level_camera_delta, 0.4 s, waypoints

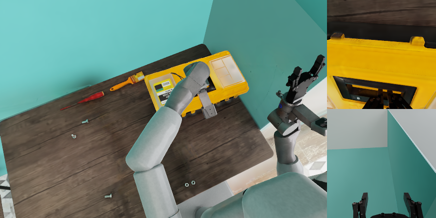R 386 526 346, -14 -96 26, 88 0 47, 70. L 135 916 484, 7 95 31, -92 19 -36, 8. Camera 1118, 0 92 39, 100 0 0

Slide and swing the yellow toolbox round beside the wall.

R500500500500500500500 L494500483495500501540
